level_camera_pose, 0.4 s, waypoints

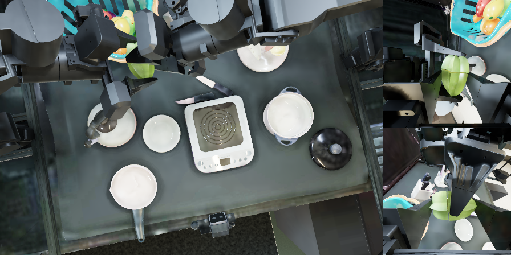R -85 462 151, 80 56 19, 33 -15 -93, 71. L -91 455 149, -90 42 -14, 42 91 7, 40. Camera 702, 0 100 7, 100 0 0
R479615288580556519533485407071 L477614287410542486542591507040

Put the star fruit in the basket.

R479615288581556519533485407066 L477614287410542486542591507062
